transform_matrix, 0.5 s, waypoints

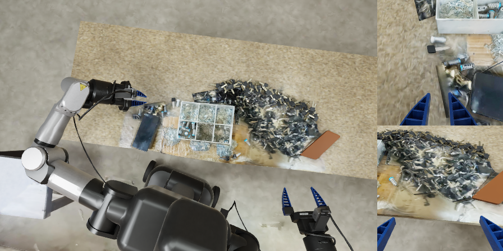R 240 -412 172, 76 31 -57, 37 -93 -2, 102. L 376 312 98, 24 -68 -70, -95 -30 -3, 21. Camera 271 57 1034, 7 3 -100, 35 -94 0
right matrix: 0.537 0.370 0.758 0.240 0.195 -0.929 0.314 -0.412 0.821 -0.021 -0.571 0.172; gripper: 0.102
left matrix: 0.193 -0.952 0.238 0.376 -0.670 -0.305 -0.677 0.312 0.717 -0.029 -0.696 0.098; gripper: 0.021

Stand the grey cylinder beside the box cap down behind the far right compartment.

left matrix: -0.148 -0.989 -0.023 0.392 -0.888 0.143 -0.437 0.250 0.435 -0.044 -0.899 0.095; gripper: 0.018
